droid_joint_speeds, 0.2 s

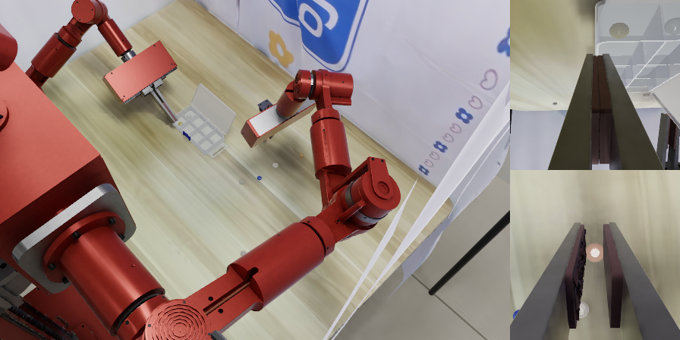R joints -17 88 15 -54 78 74 -35, 474 -60 58, 6 34 -94, 99 -14 1, 9. L joints -98 -93 100 -114 -52 102 -120, 353 149 37, 1 -80 -60, 100 0 2, 0. Camera -7 -528 1024, 35 37 -86, 73 -69 0

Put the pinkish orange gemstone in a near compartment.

[0.02, 0.00, 0.00, -0.02, 0.01, 0.02, 0.02, 0.96, 0.00, 0.00, 0.00, 0.00, 0.00, 0.00, 0.00, 1.00]
